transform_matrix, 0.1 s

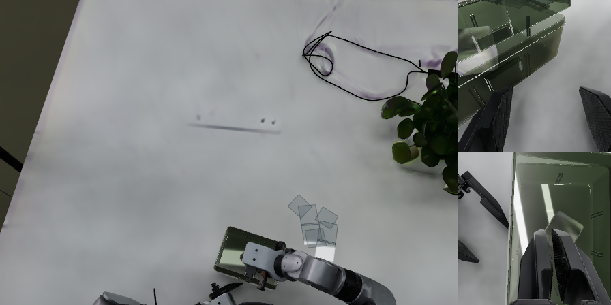R 212 -2 94, 11 56 -82, 98 -19 0, 5. L 143 6 27, 51 -78 -38, -84 -55 0, 55. Camera 60 55 1057, 42 3 -91, 9 -100 2
right matrix: 0.154 0.982 0.111 0.212 0.805 -0.190 0.562 -0.002 0.573 0.003 -0.820 0.094; gripper: 0.005
left matrix: 0.205 -0.837 0.507 0.143 -0.316 -0.547 -0.775 0.006 0.926 -0.001 -0.377 0.027; gripper: 0.055

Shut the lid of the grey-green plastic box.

right matrix: 0.151 0.984 0.089 0.199 0.798 -0.175 0.577 0.003 0.583 -0.016 -0.812 0.072; gripper: 0.004
left gripper: 0.057
